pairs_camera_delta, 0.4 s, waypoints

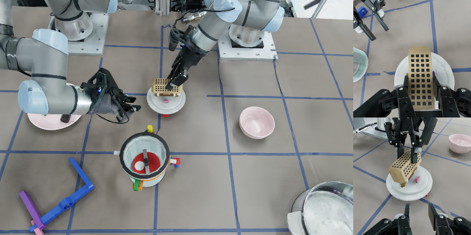R -135 -43 815, 63 1 77, 50 76 -42, 33. L -24 -117 868, -54 62 58, -3 -70 72, 39. Camera 801, 5 -50 -86

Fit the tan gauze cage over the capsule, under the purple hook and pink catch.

R: position x=+0 y=+0 z=+0 grip=-1 | L: position x=-1 y=+7 z=+7 rotation rx=-0.1 ry=+0.0 rz=+0.2 grip=-38
